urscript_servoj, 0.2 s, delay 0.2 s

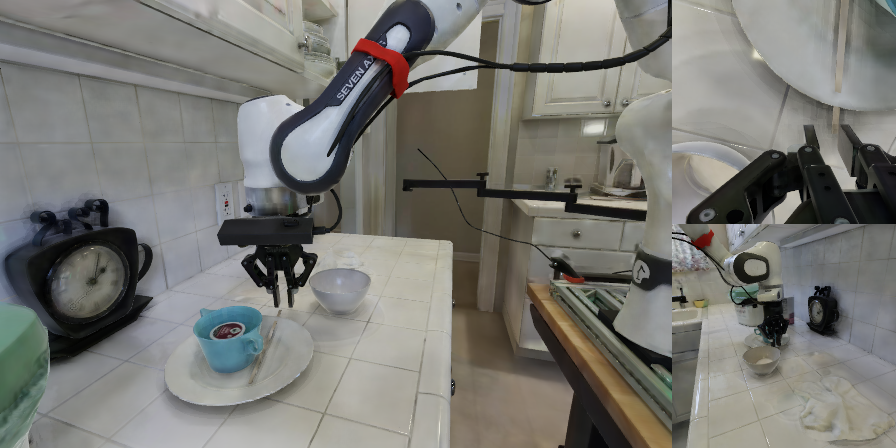R joints 20 34 -15 -106 4 138 85, 635 64 49, -1 -9 -100, 99 16 -2, 22. Camera 414 579 324, 22 -95 -24, -97 -22 -2
servoj([0.3571, 0.5931, -0.2542, -1.8515, 0.0783, 2.4152, 1.4867])
rq_move(191)

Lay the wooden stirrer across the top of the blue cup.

servoj([0.3386, 0.6476, -0.2369, -1.8292, 0.1050, 2.4691, 1.4778])
rq_move(192)
